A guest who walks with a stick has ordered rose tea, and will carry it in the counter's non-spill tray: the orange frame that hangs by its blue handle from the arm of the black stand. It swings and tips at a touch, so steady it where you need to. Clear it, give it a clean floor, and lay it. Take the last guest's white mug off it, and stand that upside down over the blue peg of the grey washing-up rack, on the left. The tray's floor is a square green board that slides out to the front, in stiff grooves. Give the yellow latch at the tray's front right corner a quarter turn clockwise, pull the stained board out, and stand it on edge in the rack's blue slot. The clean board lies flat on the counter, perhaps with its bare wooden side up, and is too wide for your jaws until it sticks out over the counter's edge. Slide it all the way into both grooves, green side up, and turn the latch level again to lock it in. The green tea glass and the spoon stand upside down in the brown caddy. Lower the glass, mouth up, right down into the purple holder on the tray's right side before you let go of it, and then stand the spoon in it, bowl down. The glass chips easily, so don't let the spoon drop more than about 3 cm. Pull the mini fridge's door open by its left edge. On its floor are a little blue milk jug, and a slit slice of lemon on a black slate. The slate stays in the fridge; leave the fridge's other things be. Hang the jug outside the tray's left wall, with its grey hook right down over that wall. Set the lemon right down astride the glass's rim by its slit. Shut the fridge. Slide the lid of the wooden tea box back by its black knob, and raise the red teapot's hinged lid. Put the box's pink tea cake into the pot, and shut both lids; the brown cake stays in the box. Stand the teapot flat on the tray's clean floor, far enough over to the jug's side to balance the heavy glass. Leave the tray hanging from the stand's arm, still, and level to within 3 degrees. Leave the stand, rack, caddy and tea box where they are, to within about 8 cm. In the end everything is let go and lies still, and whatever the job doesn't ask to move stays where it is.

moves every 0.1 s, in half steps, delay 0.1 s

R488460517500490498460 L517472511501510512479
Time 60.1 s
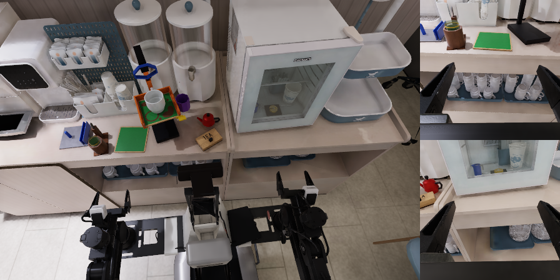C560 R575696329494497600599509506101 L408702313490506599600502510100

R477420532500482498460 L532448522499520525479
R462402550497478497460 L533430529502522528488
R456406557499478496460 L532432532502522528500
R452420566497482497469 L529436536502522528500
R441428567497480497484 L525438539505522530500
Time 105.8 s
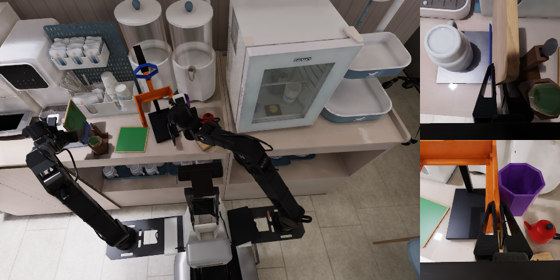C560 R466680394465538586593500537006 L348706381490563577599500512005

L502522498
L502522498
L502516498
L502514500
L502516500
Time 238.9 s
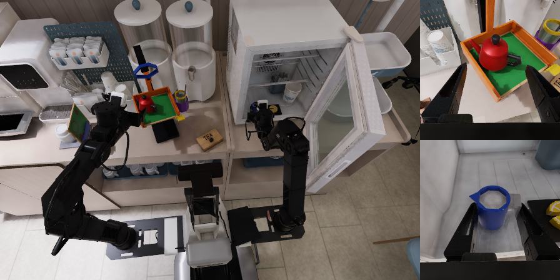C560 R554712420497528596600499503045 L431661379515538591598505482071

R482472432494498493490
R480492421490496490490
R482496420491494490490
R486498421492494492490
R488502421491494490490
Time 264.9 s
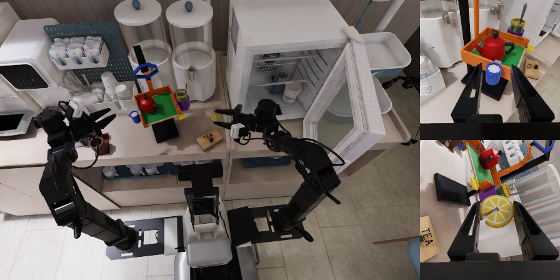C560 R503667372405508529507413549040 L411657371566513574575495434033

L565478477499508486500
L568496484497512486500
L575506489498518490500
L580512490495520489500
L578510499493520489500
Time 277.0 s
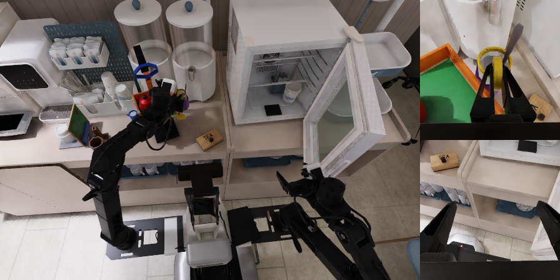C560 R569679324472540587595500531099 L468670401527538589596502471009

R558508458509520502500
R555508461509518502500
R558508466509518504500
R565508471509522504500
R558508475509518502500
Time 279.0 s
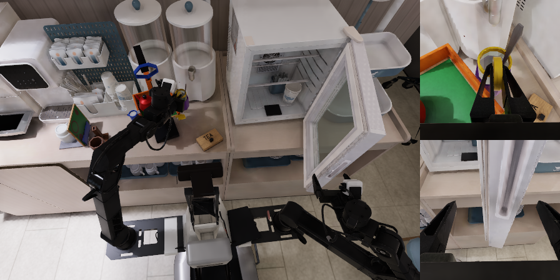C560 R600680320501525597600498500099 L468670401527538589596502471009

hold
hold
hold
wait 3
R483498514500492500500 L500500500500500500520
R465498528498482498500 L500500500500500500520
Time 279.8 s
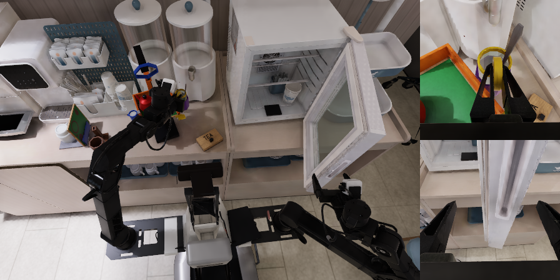C560 R600681320500524597600498501099 L468670401527538589596502471010

R442504525492474502500 L500500500500500500516
R428508516489470505500
R446508506491480504500
R451502511492486500500 L493488477
R438498516490484500500 L486474456
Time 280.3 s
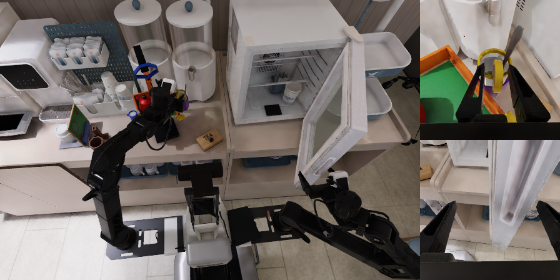C560 R587681324482529594598500519099 L468670401527538589596502471028

R433498519490482500500 L484464446502498500500
R436496525491488498500 L481470443508496498500
R435492531493490497500 L474488440510494498500
R436492533495492497500 L473500443508494498500
R436494535495494497500 L473502445510494498540
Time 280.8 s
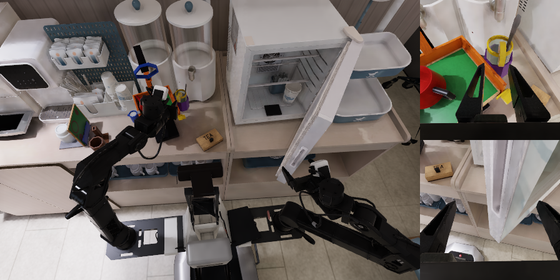C560 R572679330471535589595502530099 L462665389523534591597503474028

R439496540495498497500 L473504447512494499540
R436496545495500495500 L471506445512494499539
R458498532 L481506461508496498519
R459502534497502497500 L479504462508494498507
R452502542498504498500 L475502454510492500500
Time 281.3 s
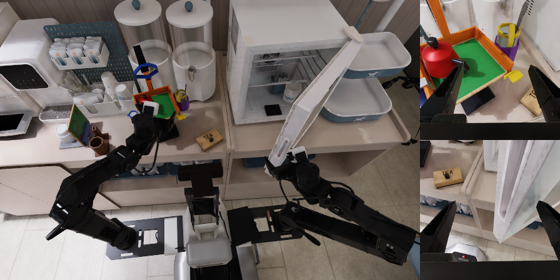C560 R558677339471537588595501531099 L455665378518526595598504481079

R442506552495504497500 L471506445512494499500
R461508536495504497500 L481500461508498498500
R466506539497506497500 L492504483
R458502549500508500500 L501500496
R450504561500510498500
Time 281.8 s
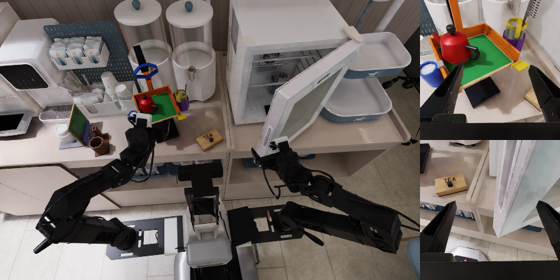C560 R548678349474539588596500528099 L451666370514520597599504485079

R466506541500508498500
R471502544500510500500
R467500555502512502500
R458504567504514501500
R472508547502510500500
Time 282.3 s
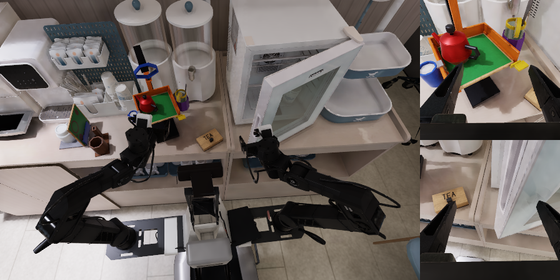C560 R539679361482538591598499520099 L451666370514520597599504485079

R476506549502510502500
R475504559505512503500
R469506571506514501500
R471512572506516499500
R474510574508516500500
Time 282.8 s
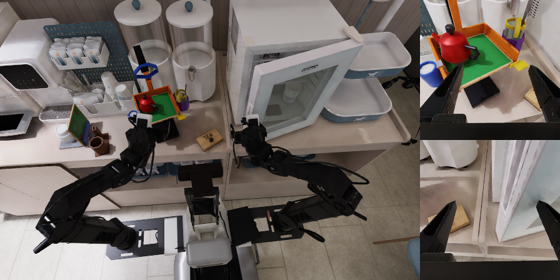C560 R532680375491534593599499510099 L451666370514520597599504485079

R481508553504512501500
R486510548504510501500
R489506552506512501500
R490510554506512501500
R491514549504510501500
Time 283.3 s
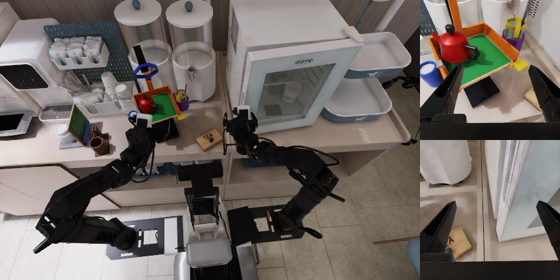C560 R527682388500529596600500500099 L451666370514520597599504485079

R493510543504508501500
R496508538504508501500
R499504523
R500502510
R501492485
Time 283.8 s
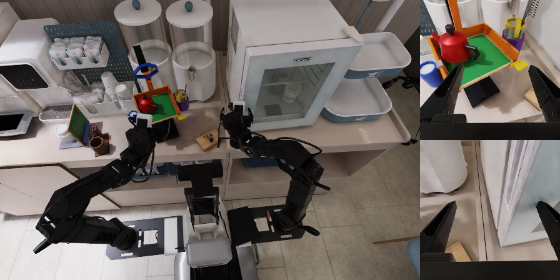C560 R526684395506527596600500494099 L451666370514520597599504485079

R499488469
R497486462
R497490476
R497494480
R500496482
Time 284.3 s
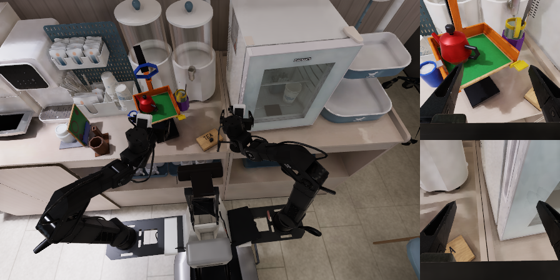C560 R526682390506526596600500494099 L451666370514520597599504485079

R499494480
R500494482
R498496484
R499496486
R499496486
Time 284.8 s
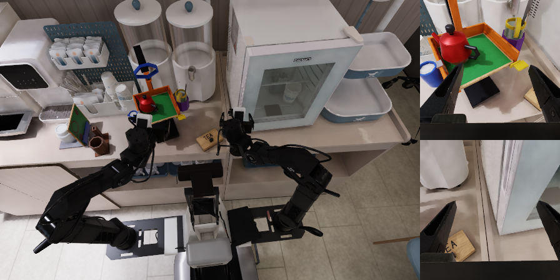C560 R525682386506526596600500494099 L451666370514520597599504485079

R500496490
R501496494
R501498496
hold
hold
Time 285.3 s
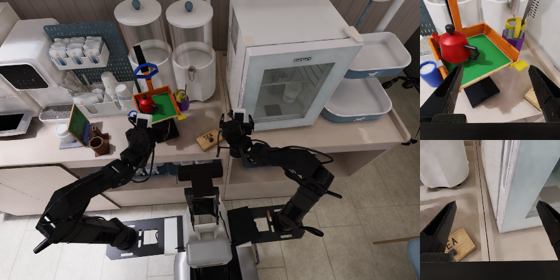C560 R525681384506526596600500494099 L451666370514520597599504485079

hold
hold
hold
hold
hold
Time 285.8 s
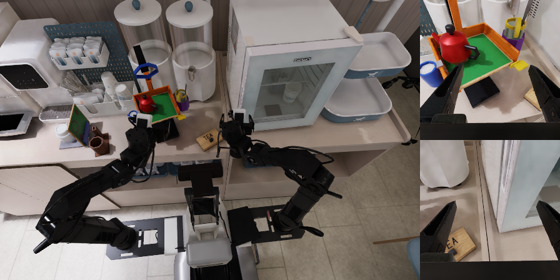C560 R525681384506526596600500494099 L451666370514520597599504485079

hold
hold
hold
hold
hold
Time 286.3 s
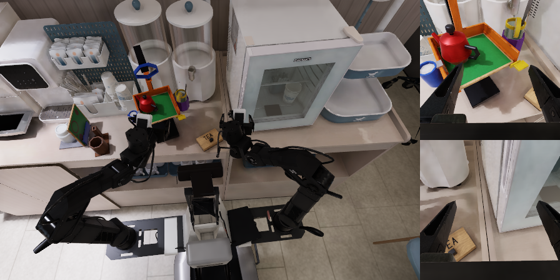C560 R525681384506526596600500494099 L451666370514520597599504485079

hold
hold
hold
hold
hold
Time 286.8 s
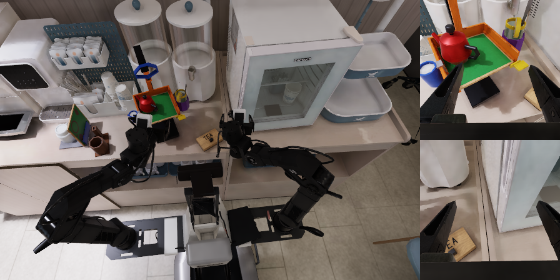C560 R525681384506526596600500494099 L451666370514520597599504485079

done
